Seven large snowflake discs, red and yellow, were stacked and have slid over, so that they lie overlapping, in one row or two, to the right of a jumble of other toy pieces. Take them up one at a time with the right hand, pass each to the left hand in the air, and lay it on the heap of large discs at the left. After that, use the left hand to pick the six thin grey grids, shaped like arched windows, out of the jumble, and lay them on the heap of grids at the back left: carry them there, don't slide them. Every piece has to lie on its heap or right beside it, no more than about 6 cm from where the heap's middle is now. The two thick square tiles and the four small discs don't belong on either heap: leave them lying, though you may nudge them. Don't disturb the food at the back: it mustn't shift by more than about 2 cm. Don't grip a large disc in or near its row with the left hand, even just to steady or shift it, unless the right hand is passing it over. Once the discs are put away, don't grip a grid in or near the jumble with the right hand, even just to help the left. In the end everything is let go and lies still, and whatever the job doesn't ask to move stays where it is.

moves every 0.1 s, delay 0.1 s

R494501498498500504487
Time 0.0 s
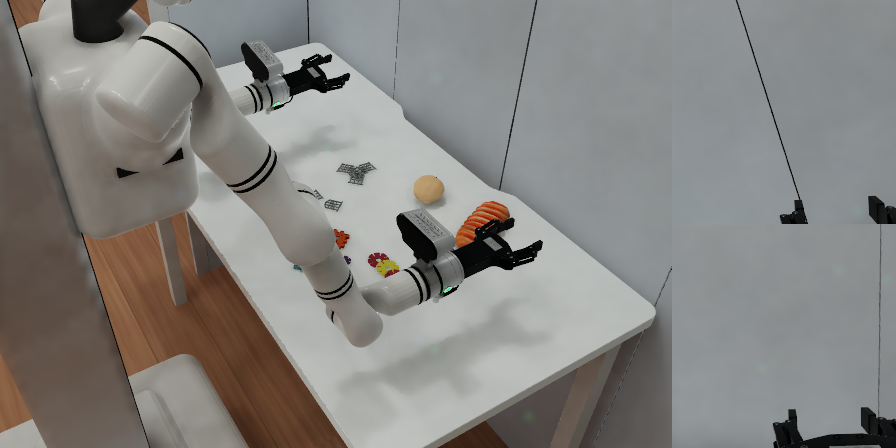C540 R579689469586497551551497414062e492640425 L501684599579501561559526424062e398645542

R489502496496500507487
R484497494493500512491
R478497491491500515500
R471499488488500520500
R467500487487500523500
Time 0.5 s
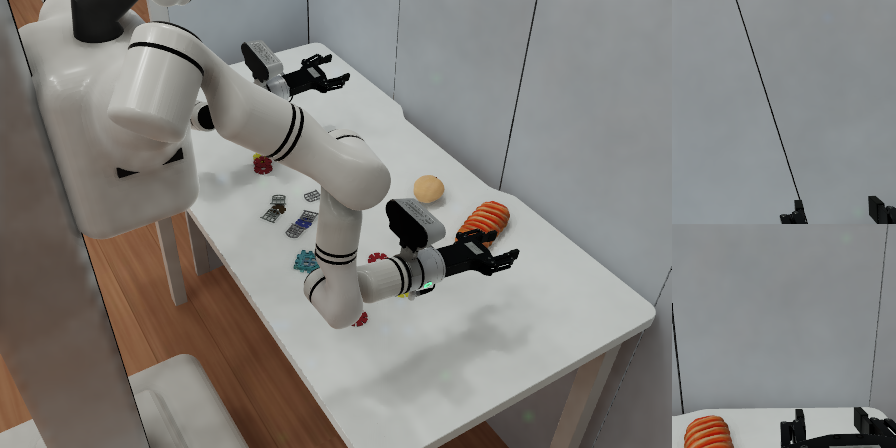C540 R566694464583527549552498415049e506621433 L501684599579501561559526424062e398645542

R466499487487500523500
R465500487487500523500
R464501486486500523500
R464501487487500523500
R464501487487501523500
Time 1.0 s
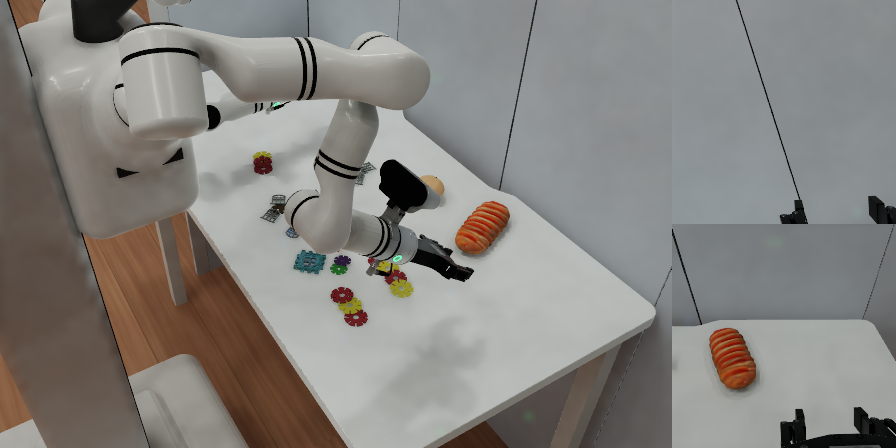C540 R546697455561570537553498415049e513593441 L501684599579501561559526424062e398645542

R464501487487501523500
R464501488487500523500
R464501488487500523500
R464501488487500523500
R465502489487500523500
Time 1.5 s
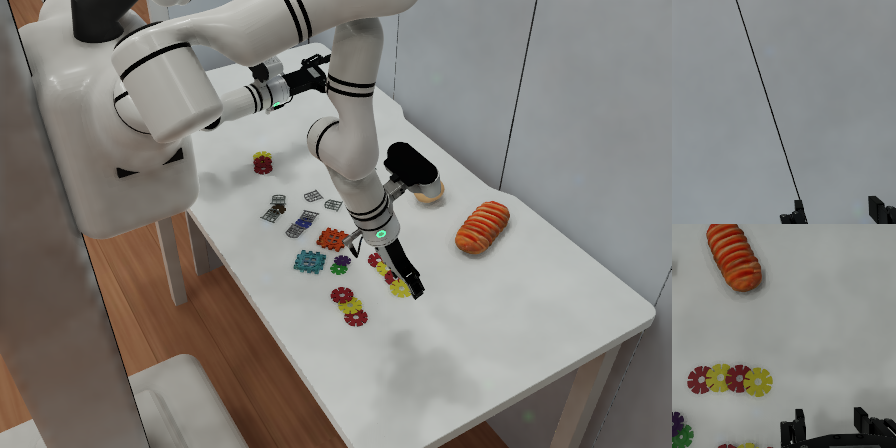C540 R527700448529594517552499415049e510570444 L501684599579501561559526424062e398645542

R472501490489500519500
R478501490491500515500
R486501493495500510500
R491501495497501506500
R497500497498501503500
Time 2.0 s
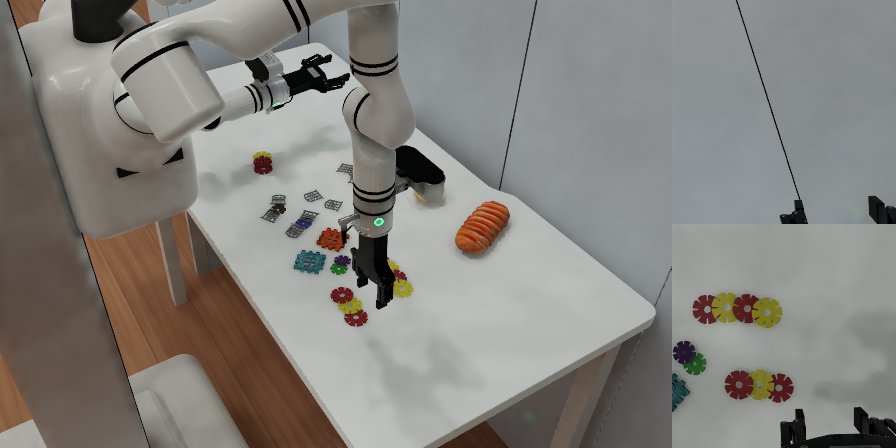C540 R514701443501600501553500415049e510564439 L501684599579501561559526424062e398645542

hold
hold
hold
hold
R503503505500493500500
R506506509500487500500
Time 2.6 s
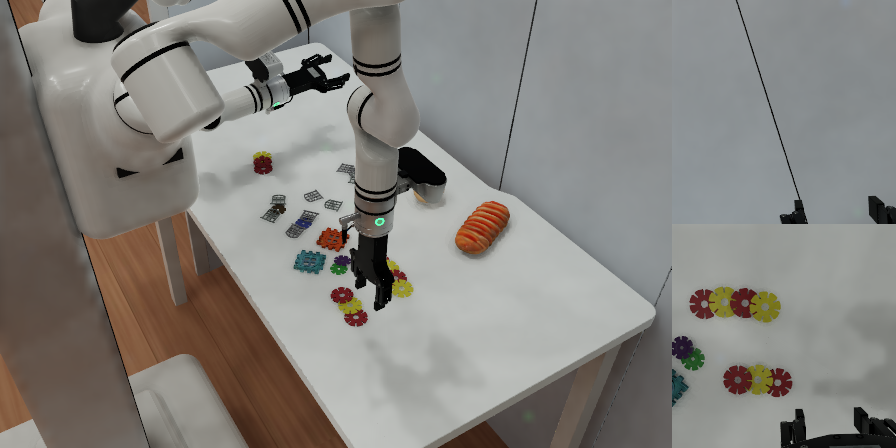C540 R515701443500600500555500417049e511565439 L501684599579501561559526424062e398645542

R511509517500477500500
R515511521500470500500
R520512527500463500500
R522513528499458500500
R523517529499457499500
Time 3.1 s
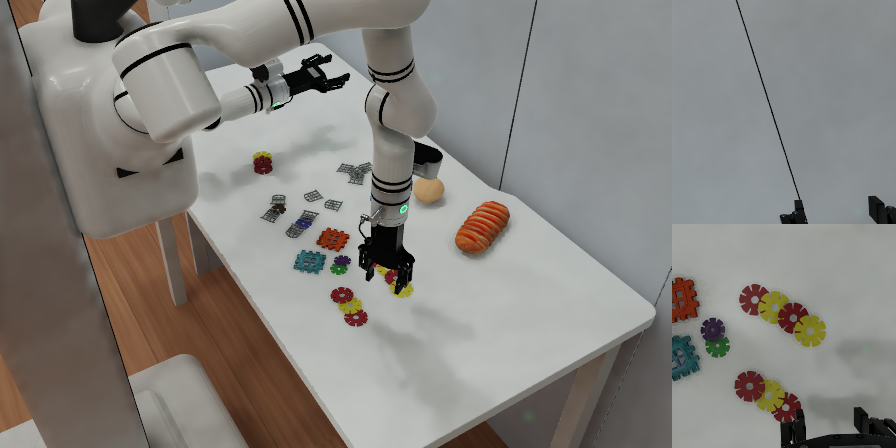C540 R523705458500600501593501462049e513573440 L501684599579501561559526424062e398645542

R522520526498458500500
R514523518498465500500
R509524509499473500500
R501521502499484501500
R501517501499494500500
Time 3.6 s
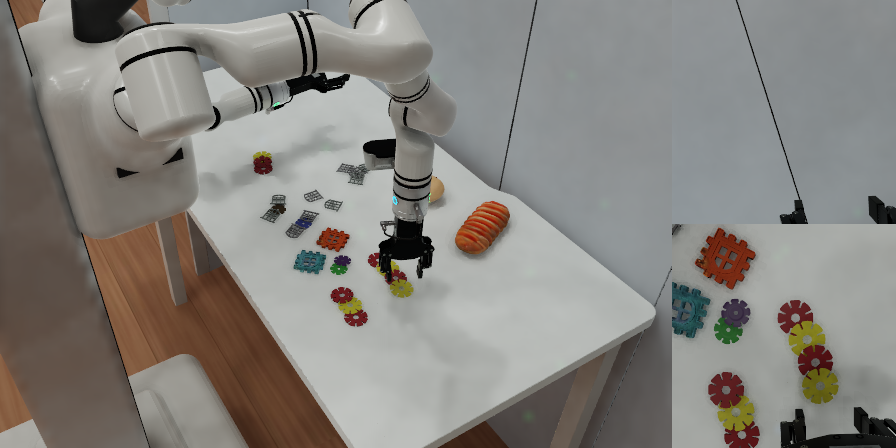C540 R530715467500600501598499518049e514587441 L501684599579501561559526424062e398645542

R498509498
R498504500
hold
hold
hold
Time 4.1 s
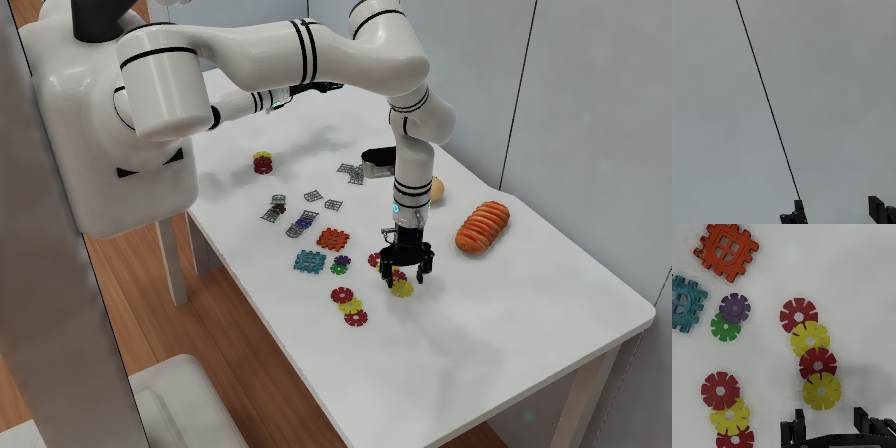C540 R530717467500600500598500520049e514591442 L501684599579501561559526424062e398645542

hold
R499504502
R499508504
R498512507
R498515509
R498514507
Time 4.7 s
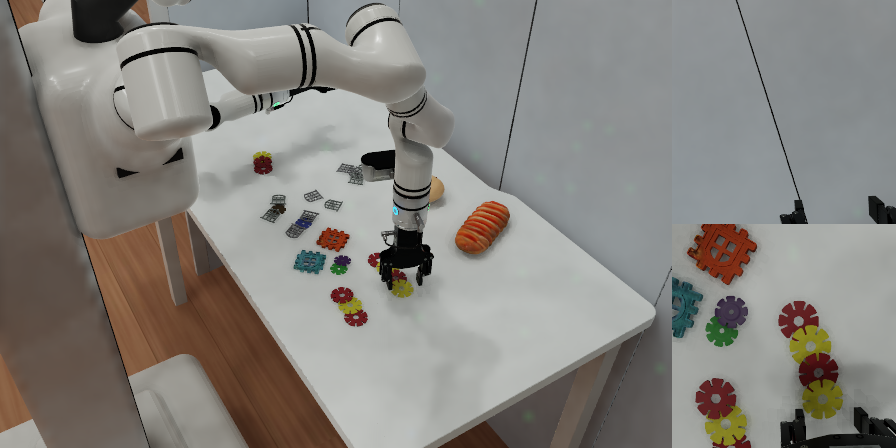C540 R531721470501600500598499520049e513594443 L501684599579501561559526424062e398645542

R497512504
R498509502
R498506501
R498503500
hold
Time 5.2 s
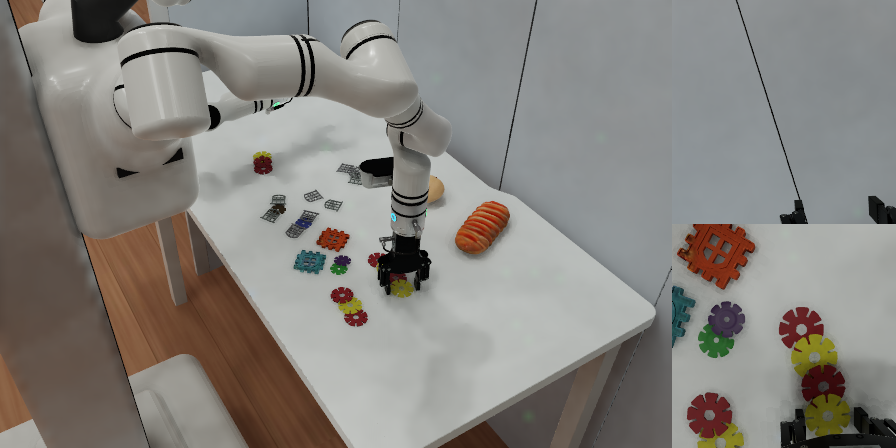C540 R530725470500600500598500520049e512599444 L501684599579501561559526424062e398645542

hold
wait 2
R500501501
R501501500
hold
hold
